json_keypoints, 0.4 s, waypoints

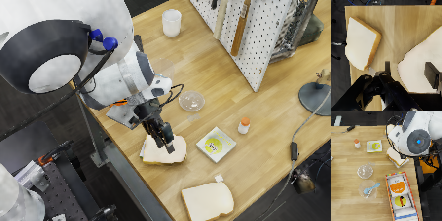R 434 -62 86, 1 -58 -81, -4 81 -58, 54. Camera 147 -454 944, 35 47 -81, 81 -59 0
{"arm": {"points": [432.3, 8.4, 183.4, 435.2, -91.7, 107.7, 432.4, -31.6, 64.4]}}

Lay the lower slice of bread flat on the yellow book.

{"arm": {"points": [457.0, -80.0, 211.1, 450.2, -156.0, 111.3, 460.1, -86.7, 85.7]}}
